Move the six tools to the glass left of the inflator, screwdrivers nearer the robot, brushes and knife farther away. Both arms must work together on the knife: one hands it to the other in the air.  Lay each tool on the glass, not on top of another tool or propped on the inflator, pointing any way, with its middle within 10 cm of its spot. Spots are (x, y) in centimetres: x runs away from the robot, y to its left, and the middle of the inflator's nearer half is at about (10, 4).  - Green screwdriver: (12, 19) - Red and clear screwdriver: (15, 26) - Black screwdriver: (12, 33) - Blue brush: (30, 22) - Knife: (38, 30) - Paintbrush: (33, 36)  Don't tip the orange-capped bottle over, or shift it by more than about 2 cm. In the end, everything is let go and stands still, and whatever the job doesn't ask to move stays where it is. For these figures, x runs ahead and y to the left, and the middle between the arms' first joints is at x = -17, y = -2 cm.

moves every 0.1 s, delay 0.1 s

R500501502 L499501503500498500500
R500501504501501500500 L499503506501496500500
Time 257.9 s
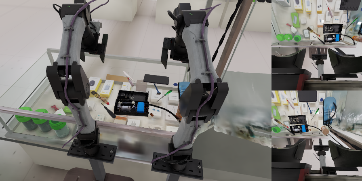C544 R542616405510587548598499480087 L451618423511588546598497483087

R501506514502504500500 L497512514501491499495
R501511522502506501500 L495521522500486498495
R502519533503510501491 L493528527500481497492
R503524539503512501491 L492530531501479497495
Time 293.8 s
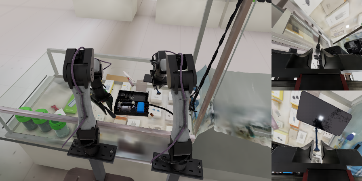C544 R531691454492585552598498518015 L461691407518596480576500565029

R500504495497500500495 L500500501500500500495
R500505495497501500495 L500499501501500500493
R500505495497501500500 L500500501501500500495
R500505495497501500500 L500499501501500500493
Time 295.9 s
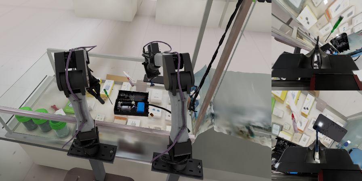C544 R517678462484578560594494533007 L445675421513599507573486567016

R459485512503484496493 L462500518493499500490
R458481512504484496493 L462504515492499500490
R457476513506484497493 L466511509491499498490
R456475512506484497493 L469516506490499497490
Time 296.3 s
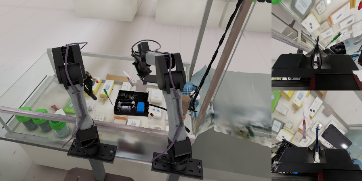C544 R504680466478580556587491548007 L433678428513599501570491571016

R456476510506484497493 L478519501489500497490
R456479508506484497493 L485521498489500496490
R456481505505484497493 L494518494490501496490
R456482503505484497493 L498515493491501496490
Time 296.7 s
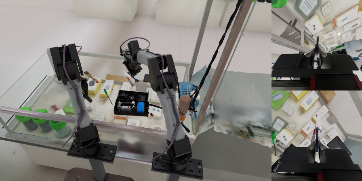C544 R490681469471579554578487561007 L428686428516598490569496573016

R456482502505484497493 L499511493493501497490
R456483499505484498493 L499509494494501497490
R456484497505484498493 L499508495494500497490
R456486495505484498493 L499507495494500497490
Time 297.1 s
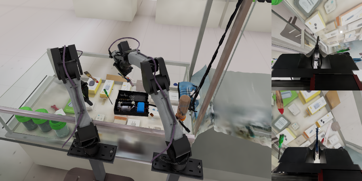C544 R477683469465579551567484572007 L428691427518597485569499573016

R461489495505486498493 L499504496495500498490
R466492495504488498493 L498501498497500498490
R478496496502492498493 L498501498497500499490
R488499498501495498493 L498501498497500499490
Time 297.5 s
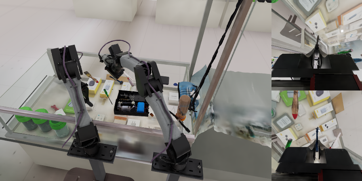C544 R466688468461579547557482580007 L428691426519597483569500573016

R496497499500497499493 L498499498497500499525
R499495500500499499493 L498498498497500499525
R499498499 L498498498498500499522
R500501498499499499493 L498496498
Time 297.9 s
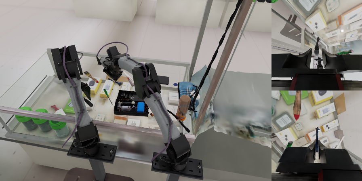C544 R465690468461580545556482581007 L428692426519596482569500573039

R500502497 L498494499
R500502497 L497492500500500500500
R501502497 L496480503504500502500
R501501497 L495469506508499504500
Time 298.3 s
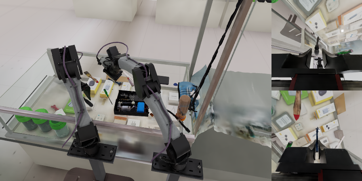C544 R465690468461580545556482581007 L428692427519596482569500573039

R501502497 L496455510511496508500
R501501497 L497444513512493512500
R501501497 L498452510510493510500
R501502497 L503457509507490511500
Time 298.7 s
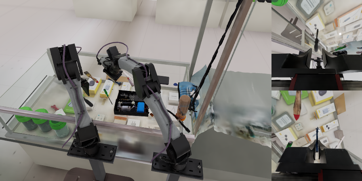C544 R465690468461580545556481581007 L427681429512599492566498575039

R501502497 L508464508505488511500
R501501497 L510465508504487511500
R501501498 L506468508505489509500
R501501498 L503468507506490508500
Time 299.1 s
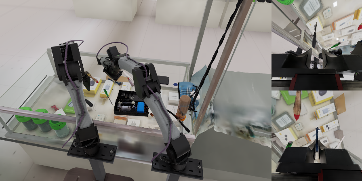C544 R465690468461580545555481581007 L430675431504600494559502580039

R501501498 L502471506506491507500
R501501498 L504472506506492507500
R501501498 L505472507506494506500
R501501498 L504472507507494506500
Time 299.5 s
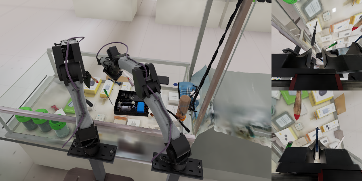C544 R465690468460580545555481581007 L430672431500600496554504584039

L503473506507494506500
L502475505506495505500
L503476505506497505500
L503477506506498504500
